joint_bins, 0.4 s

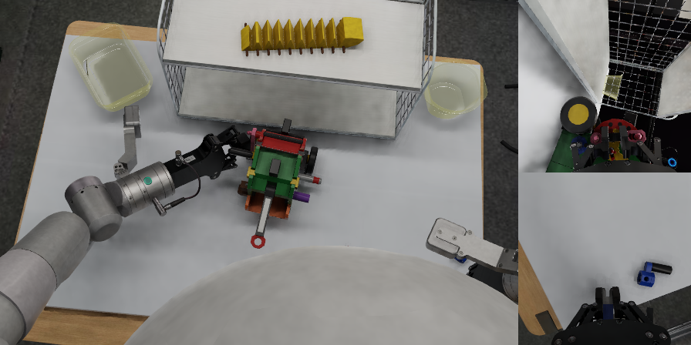R joints 52 69 -105 -100 34 25 20, 272 -268 49, 8 26 -96, 95 -31 -1, 12. L joints -18 26 49 -46 -116 36 -31, 457 104 75, 58 -78 -22, 30 -4 95, 13. Camera 96 34 1021, 32 4 -95, 11 -99 0

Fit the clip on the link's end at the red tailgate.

128 129 124 127 106 105 132 0 128 128 128 128 128 128 128 102
